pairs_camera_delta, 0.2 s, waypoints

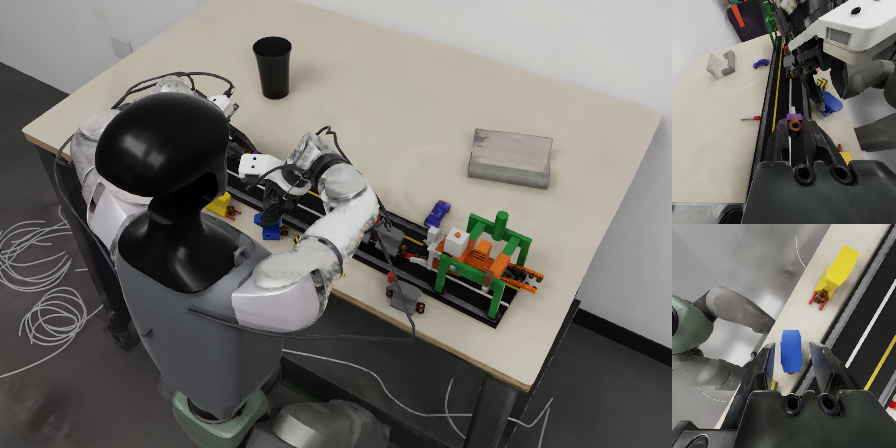R -122 -16 1203, -52 57 64, 4 -73 68, 37. L -154 -125 1215, 79 59 18, -49 78 -39, 15. Camera 923, 0 -68 -73

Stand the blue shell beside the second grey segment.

R: position x=+0 y=+7 z=+7 rotation rx=+0.9 ry=+0.1 rz=-0.5 grip=-1 | L: position x=+0 y=+1 z=+0 rotation rx=+0.0 ry=-0.1 rz=+0.1 grip=-15
